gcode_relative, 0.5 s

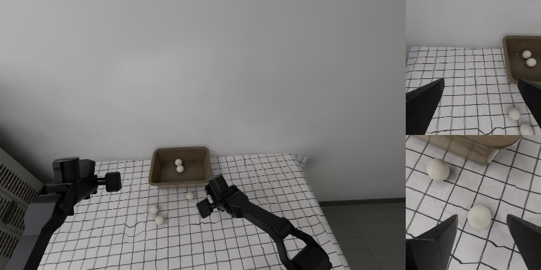R 346 -110 75, 49 23 -84, 43 -90 0, 58. L 353 303 291, 75 2 -66, 2 -100 0, 86. Camera -43 -55 882, 70 -2 -71, -5 -100 -2

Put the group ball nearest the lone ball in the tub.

T1 G91 G1 X8.4 Y4.9 Z-46.1 A0.3 B-0.2 C-0.2 S51.6
